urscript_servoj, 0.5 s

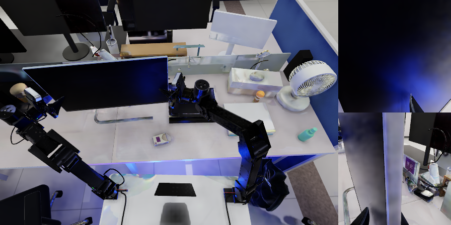R joints 30 107 77 32 -41 -4, 414 67 293, 32 95 1, 95 -32 6, 23. L joints 58 103 72 33 92 1, 356 537 291, 83 -55 -3, -55 -83 -4, 46. Camera -129 20 957, 52 2 -85, 3 -100 -1
servoj([0.5224, 1.8715, 1.3415, 0.5607, -0.7127, -0.0696]) # right
rq_move(189) # right
servoj([1.0061, 1.7906, 1.2482, 0.5788, 1.6060, 0.0222]) # left
rq_move(120) # left

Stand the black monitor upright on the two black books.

servoj([0.3959, 1.7710, 1.3979, 0.5693, -0.8295, -0.0576]) # right
rq_move(255) # right
servoj([0.8877, 1.6162, 1.2120, 0.5203, 1.5093, 0.0265]) # left
rq_move(252) # left
